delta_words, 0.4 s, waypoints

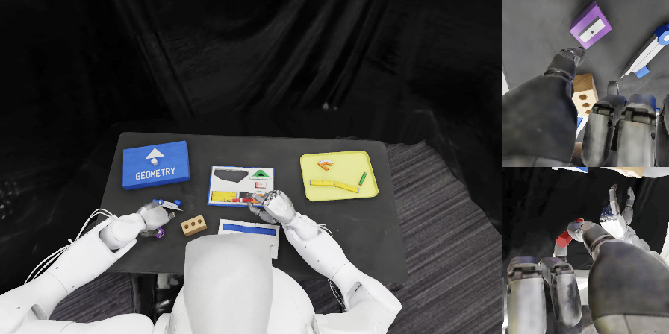R -10 1009 350, -86 32 40, 3 81 -58, 12, tips -40 -86 194, -40 -103 194, -22 -77 99, -3 -78 93, 16 -85 82. L -328 1071 283, -17 97 17, 58 -4 81, 50, tips -53 63 200, -54 123 199, -28 75 100, -8 77 94, 9 86 86. Camera 1154, 0 90 43, 100 0 0

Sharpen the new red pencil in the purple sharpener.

R right 0 tipaway 0 close 11t500500500i500500500m500500500 L left 24 down 9 near 8 tipaway 4 cw 4 tipleft 9 open 2t500501500i500500500r500500500l500500500
